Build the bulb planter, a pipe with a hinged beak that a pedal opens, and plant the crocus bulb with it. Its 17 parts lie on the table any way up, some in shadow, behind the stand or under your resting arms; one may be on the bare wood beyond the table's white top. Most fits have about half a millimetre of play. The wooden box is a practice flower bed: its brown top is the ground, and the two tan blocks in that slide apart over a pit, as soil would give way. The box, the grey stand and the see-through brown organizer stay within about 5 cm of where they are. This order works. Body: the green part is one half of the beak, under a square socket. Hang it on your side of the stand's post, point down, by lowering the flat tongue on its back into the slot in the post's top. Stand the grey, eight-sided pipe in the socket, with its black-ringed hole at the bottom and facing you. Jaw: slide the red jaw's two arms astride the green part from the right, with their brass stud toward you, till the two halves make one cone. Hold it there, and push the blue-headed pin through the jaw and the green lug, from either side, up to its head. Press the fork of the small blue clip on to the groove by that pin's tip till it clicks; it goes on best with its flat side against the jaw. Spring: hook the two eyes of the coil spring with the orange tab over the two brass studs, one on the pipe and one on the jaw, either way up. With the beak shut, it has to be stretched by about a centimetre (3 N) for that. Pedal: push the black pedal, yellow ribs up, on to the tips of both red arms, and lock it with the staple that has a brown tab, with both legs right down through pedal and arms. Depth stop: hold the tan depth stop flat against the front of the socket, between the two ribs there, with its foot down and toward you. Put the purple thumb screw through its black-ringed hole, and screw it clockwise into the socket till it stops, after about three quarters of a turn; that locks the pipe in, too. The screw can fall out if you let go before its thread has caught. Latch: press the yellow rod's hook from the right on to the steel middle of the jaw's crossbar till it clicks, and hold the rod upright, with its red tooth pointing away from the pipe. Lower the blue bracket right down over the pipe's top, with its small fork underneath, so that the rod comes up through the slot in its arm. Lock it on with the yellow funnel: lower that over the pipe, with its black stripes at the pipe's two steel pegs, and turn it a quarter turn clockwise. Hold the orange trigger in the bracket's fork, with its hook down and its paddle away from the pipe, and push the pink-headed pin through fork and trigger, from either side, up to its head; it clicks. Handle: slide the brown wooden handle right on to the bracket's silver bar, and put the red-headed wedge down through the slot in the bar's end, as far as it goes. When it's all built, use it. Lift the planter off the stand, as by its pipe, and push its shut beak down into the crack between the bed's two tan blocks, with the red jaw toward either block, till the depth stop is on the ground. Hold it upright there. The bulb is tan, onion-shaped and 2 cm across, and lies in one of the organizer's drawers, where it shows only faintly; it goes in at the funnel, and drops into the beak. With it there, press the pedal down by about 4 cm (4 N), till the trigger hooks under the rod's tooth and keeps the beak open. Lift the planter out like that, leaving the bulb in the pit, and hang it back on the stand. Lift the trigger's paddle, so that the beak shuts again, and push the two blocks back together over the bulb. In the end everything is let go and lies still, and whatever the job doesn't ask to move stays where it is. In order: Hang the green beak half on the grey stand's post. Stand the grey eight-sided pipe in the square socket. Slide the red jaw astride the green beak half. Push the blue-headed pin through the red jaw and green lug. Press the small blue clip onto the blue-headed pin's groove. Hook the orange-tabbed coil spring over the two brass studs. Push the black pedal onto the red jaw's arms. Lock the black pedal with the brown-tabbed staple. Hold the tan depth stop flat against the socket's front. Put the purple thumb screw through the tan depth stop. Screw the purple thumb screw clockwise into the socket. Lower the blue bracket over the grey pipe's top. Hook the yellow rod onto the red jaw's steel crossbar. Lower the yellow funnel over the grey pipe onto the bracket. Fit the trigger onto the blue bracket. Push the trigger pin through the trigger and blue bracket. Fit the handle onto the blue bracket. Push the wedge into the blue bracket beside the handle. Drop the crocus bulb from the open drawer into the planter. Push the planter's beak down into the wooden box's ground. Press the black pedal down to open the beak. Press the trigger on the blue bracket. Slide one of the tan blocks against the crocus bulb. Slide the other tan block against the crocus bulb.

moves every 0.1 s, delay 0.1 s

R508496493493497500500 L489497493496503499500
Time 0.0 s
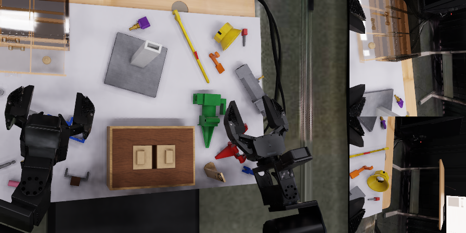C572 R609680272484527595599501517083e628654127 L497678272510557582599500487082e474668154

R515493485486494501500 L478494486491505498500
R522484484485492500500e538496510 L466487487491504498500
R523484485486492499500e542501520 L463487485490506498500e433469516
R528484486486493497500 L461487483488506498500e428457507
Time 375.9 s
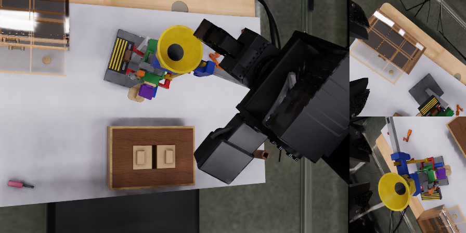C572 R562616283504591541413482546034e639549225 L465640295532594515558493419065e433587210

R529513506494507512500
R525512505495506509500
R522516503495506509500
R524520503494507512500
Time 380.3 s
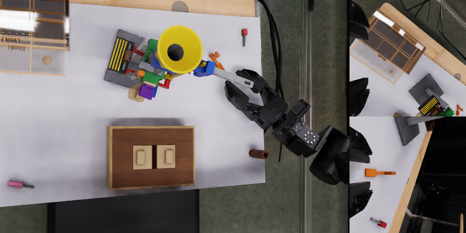C572 R612705286442538572578499563033e681612206 L465640295532594515558493419065e433587210

R500503500
hold
hold
hold
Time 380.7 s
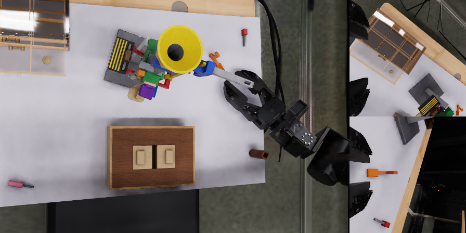C572 R612706286442538572578500562033e680613207 L465640295532594515558493419065e433587210

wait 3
R491497512
R483495521
R481492523
R485497519
R489501515
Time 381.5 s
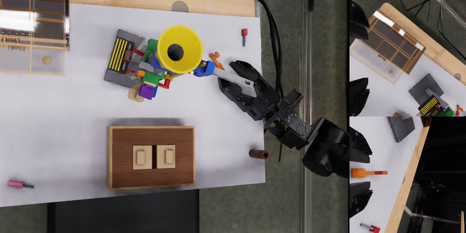C572 R605704293442538572578501562033e677614212 L465640295532594515558493419065e433587210

R491502512
R494503509
R495502507
R496503506
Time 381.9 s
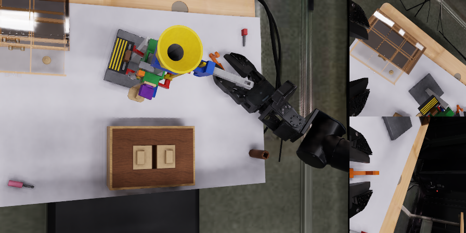C572 R602705298442538572578501562033e675615216 L465640295532594515558493419065e433587210

R496504505
R496504506
R497503506
R497502505
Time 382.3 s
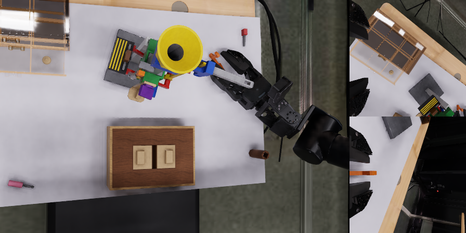C572 R600706300442538572578500562033e673616218 L465640295532594515558493419065e433587210

R498501502
hold
hold
hold
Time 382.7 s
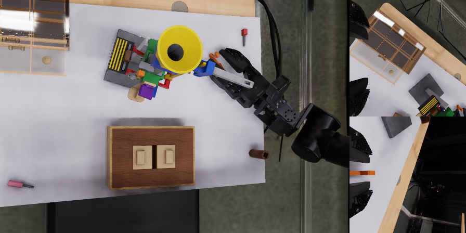C572 R600706300442538572578500562033e672616219 L465640295532594515558493419065e433587210

R501500500500500500467
R500500500500500500467
R500500500500500500476
R500500500500500500494
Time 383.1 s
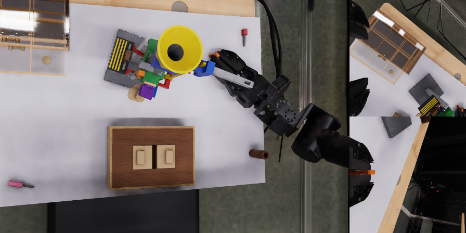C572 R600706300442538572578500562007e672616219 L465640295532594515558493419065e433587209

R500500500500500500494
R500500500500500500494
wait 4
L501514496499505497472
L501529491499509495472
L500538487498510494477
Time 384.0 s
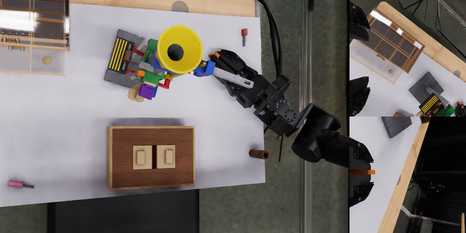C572 R600706300442538572578500562007e672616219 L466644294536592513552491415048e432589208

L500538485498511494490
L499536483499512494500
L497536480498511495500
L498524486498506497500
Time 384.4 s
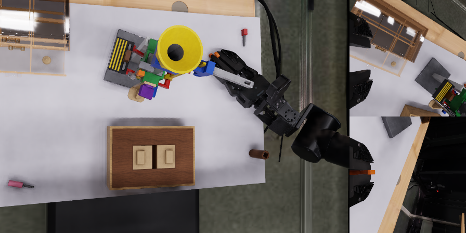C572 R600706300442538572578500562007e672616219 L466658288545589505537487408039e429595203

L498523486499506497500
L499526483500509496500
L496534477499511496500
L497523484499507498500
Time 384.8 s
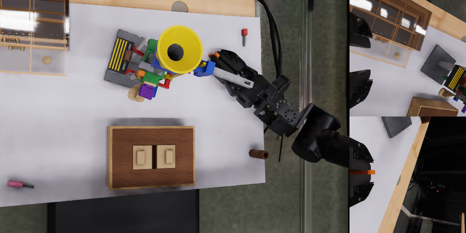C572 R600706300442538572578500562007e672616219 L466667282550587500524486404039e427599199

L497522482499506498500
L498525479500509497500
L496532473500510497500
L496522482500506498500
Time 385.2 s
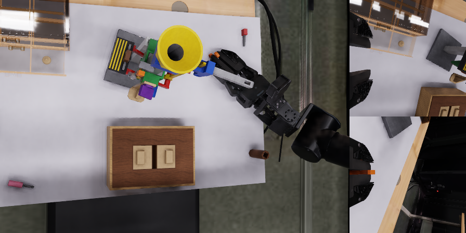C572 R600706300442538572578500562007e672616219 L465676274552585494512486402039e426601195

L496520481500505498500
L497522477501508497500
L495528470500509497500
L496520480500505498500
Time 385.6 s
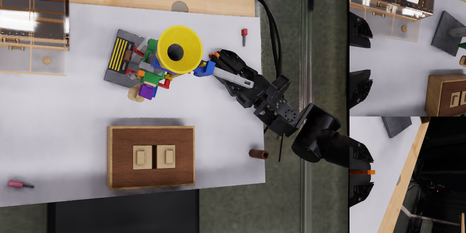C572 R600706300442538572578500562008e672616219 L465684265555583490501487401039e425604191

L496518479501504499500
L496519474502506498500
L495523466501507497500
L496516478501505498500
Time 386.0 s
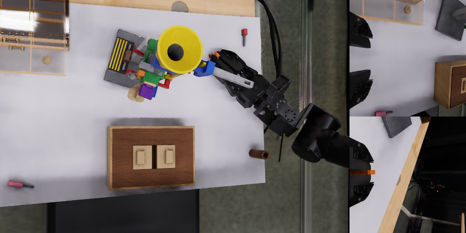C572 R600706300442538572578500562008e672616219 L464691256557581487492490401039e424605186

L495514477501504499500
L495514472502505498500
L494517463502506498500
L496512475501504499500
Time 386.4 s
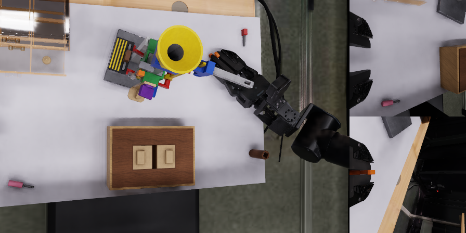C572 R600706300442538572578500562008e672616219 L462696246558581486485494401039e424605180

L496509475501503499500
L495508470502504498500
L493510463501504498500
L495507474501503499500
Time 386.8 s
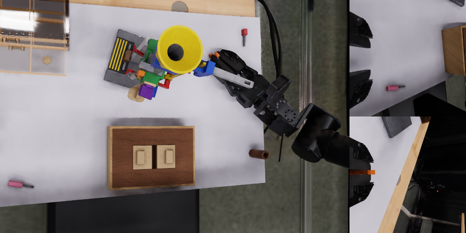C572 R600706300442538572578500562008e672616219 L460700235559580485480496402039e423605174

L496504479501503499500
L497502481
L496502481500502500500
L498502484e500494493
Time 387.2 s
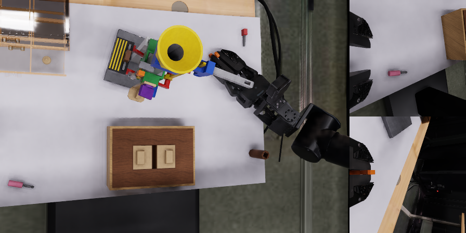C572 R600706300442538572578500562008e672616219 L458700227559579484477498403039e424605169

L499501487501502500500e500494495
L498501489
L498501491
L499501492
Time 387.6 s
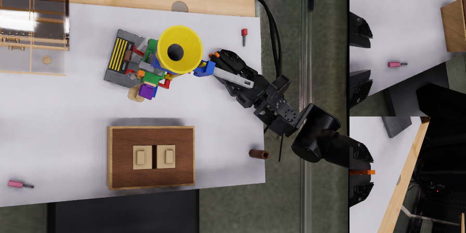C572 R600706300442538572578500562008e672616219 L457701223558580484475499403039e424603167

L499501492500501499500
L499501491
L498502494
L499501496
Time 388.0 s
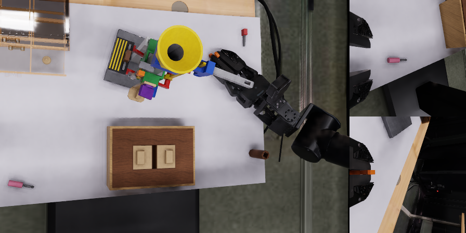C572 R600706300442538572578500562008e672616219 L457701221559579484474499403039e424603165

hold
hold
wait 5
L514506496
L524510493
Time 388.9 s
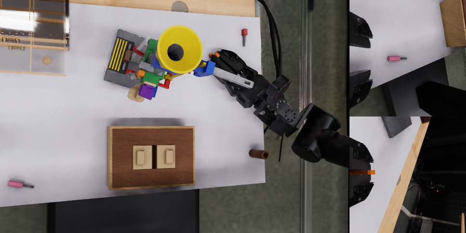C572 R600706300442538572578500562008e672616219 L459702220559579484475500403039e424603165

L526509491
L519510493
L514511495
L511510495
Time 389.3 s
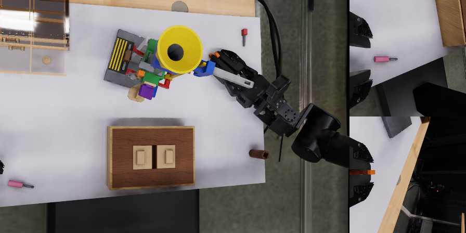C572 R600706300442538572578500562008e672616219 L467706217559579484475499403039e424603164

L510508497
L508506498
L506506498
L505506498
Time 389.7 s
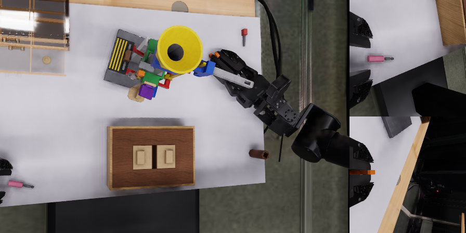C572 R600706300442538572578500562008e672616219 L470708217559579484475499403039e424603165

L505507498
L505506499
L504505499
L503503499
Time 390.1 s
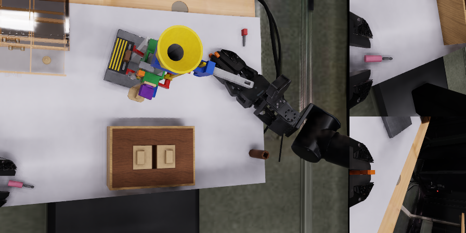C572 R600706300442538572578500562008e672616219 L472711216559579484475499403039e424604166

L501502499
L501501500
hold
L500500501501500500462
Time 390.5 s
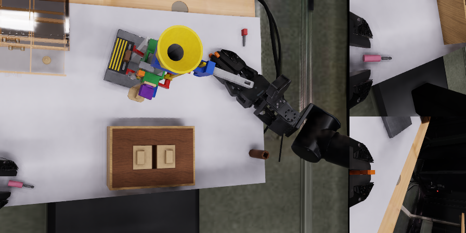C572 R600706300442538572578500562008e672616219 L472711216559579484474499403039e424604167

L500500501501500500462
L500500500500500500470
L500500500500500500489
L500500500500500500489
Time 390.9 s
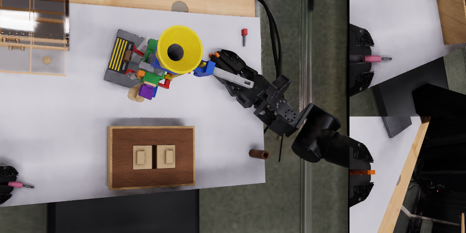C572 R600706300442538572578500562008e673615218 L472711216559579484474500403012e424604167

L500500500500500500489
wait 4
R500487500
R500473500
R501468497505498496494
R502472493510495492494
R506477490512495489494
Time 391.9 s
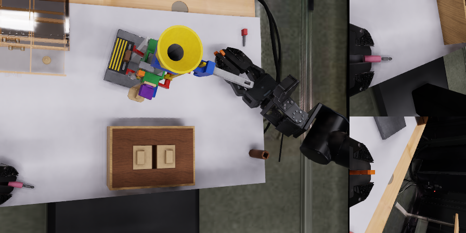C572 R600696299442537573576491565008e677610214 L472711216559579484474500403012e424604167

R508478491514495489494
R506478491514495489494
R507480490514495489494
R505479490514495489494
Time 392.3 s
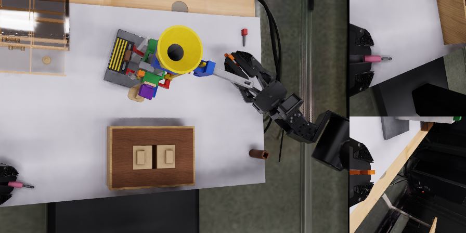C572 R603688295442531575567465566008e681606207 L472711216559579484474500403012e424604167

R506481490514495489494
R504480491514495490494
R505481491515496490494
R504481491515496490494
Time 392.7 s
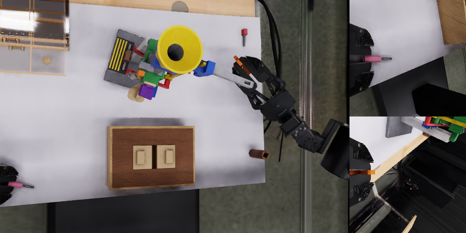C572 R605680291440524577555442560008e684605198 L472711216559579484474500403012e424604167

R503483490515496490494
R502483491516497490494
R502484491515497490494
R501484491515497490494
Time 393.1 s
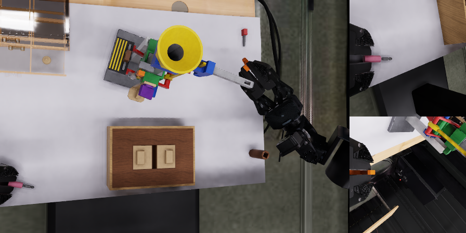C572 R606674286439516578541422548008e686606190 L472711216559579484474500403012e424604167

R500484492516497491494
R499485493516496491494
R499486493516497491494
R499486493516498491494
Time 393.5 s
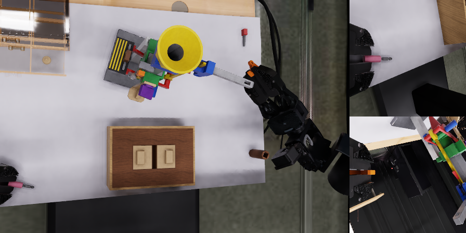C572 R606668283436506577527408529008e687606185 L472711216559579484474500403012e424604167

R497487493516497491494
R496488493516497491494
R495490493516498491494
R494491493516498491494
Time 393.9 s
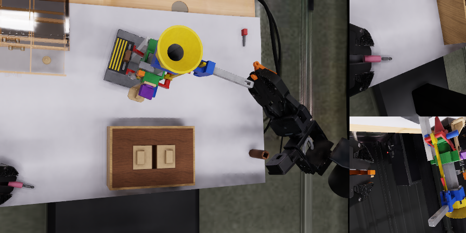C572 R605663281433496575513401507008e687607184 L472711216559579484474500403013e424604167

R493492493516498491494
R492492494516498492494
R490493494516498492494
R489494494516498491494
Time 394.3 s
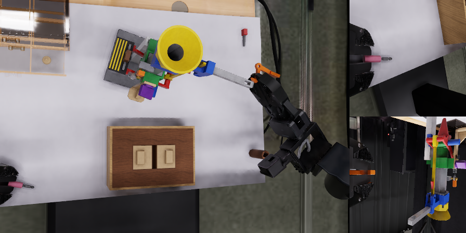C572 R602659278430486571501402482008e687607187 L472711216559579484474500403013e424604167

R489494494516498491494
R489495494516498492494
R488495495516498492494
R487496495516498492494
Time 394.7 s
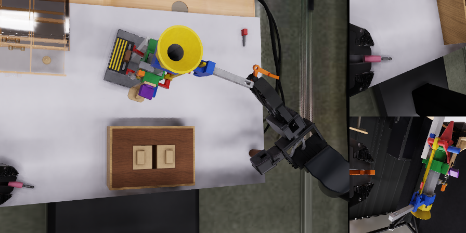C572 R598656276426479564490409459008e685607195 L472711216559579484474500403013e424604167

R488497496516499492494
R487497497517499492494
R487497498517499492494
R486497498517499492494
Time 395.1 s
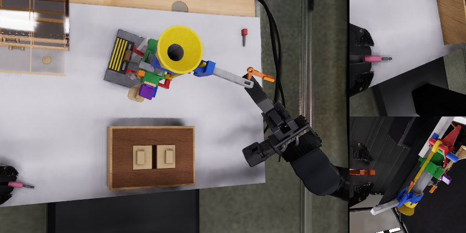C572 R592654275423472557482424437008e681609205 L472711216559579484474500403013e424604167

R486497498517499492494
R485497499517499492494
R485498500517499492494
R485498500517499492494
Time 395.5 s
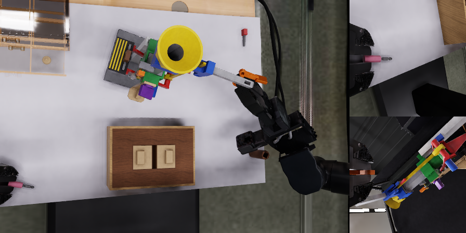C572 R586652274418467548476444420008e676612214 L472711216559579484474500403013e424604167

R485498500517499492494
R485498500518499492494
R484499500518499492494
R484499500517500492494
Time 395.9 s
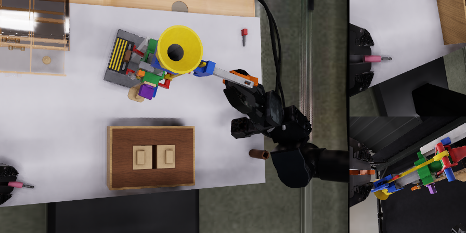C572 R579650274414465538473470409008e670616222 L472711216559579484474500403013e424604167

R485499500517500492494e489508510
R486498500517499492494e494509504
R489498505516500494494
R491498504512500496494
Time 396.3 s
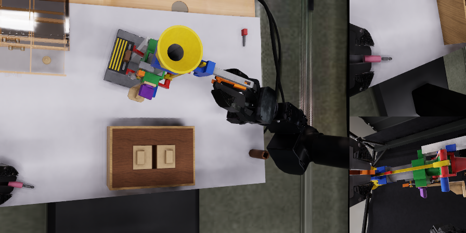C572 R573649273410466528472495404008e666618226 L472711216559579484474500403013e424604167

R492499503506500498494
R494499502e506506491
R493498501502499499494e509507488
R494496503
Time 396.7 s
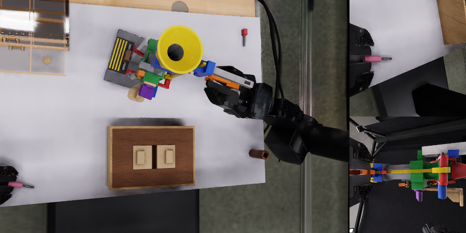C572 R570649274409467526472501404008e665620227 L472711216559579484474500403013e424604167

R493496503
R493498502501500500494
R495499500e503505494
Re504504493
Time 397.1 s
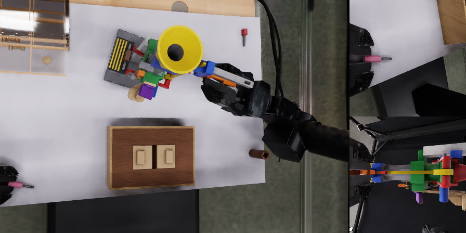C572 R567648275409466525473503404008e666621225 L472711216559579484474500403013e424604167

hold
hold
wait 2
R497499500
R495499501501500501494
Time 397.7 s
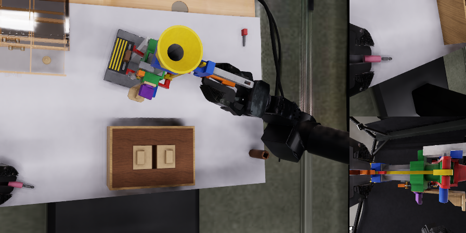C572 R567648275409466525472502404008e666622224 L472711216559579484474500403013e424604167

R495499501
R498500501e502505496
Re504503494
hold
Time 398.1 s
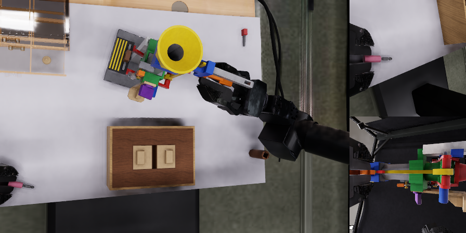C572 R566648275410465525472503404008e666623224 L472711216559579484474500403013e424604167

hold
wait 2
R499500500
R497499501
R496499501
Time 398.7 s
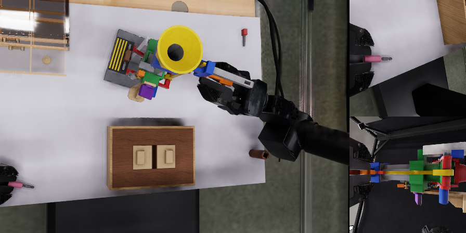C572 R566648275410465525472503404008e666624224 L472711216559579484474500403013e424604167

R495498501
R495498502e501505496
R495498502e501506495
R499498501
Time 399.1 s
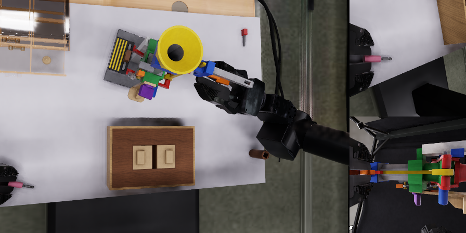C572 R564647276410465525472503404008e666625223 L472711216559579484474500403013e424604167

hold
hold
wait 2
R497500501
R494499502501499501494
